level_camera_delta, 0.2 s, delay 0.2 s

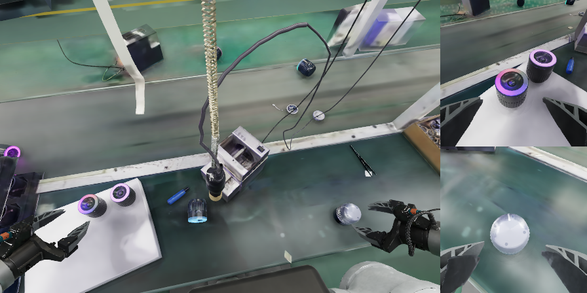R 419 654 123, -41 80 44, 72 -1 69, 79. L -390 601 110, 29 63 72, 93 -1 -37, 78. Camera 726, 0 88 48, 100 0 0

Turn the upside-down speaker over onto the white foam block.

R473539521500500500499 L500500500500500500501
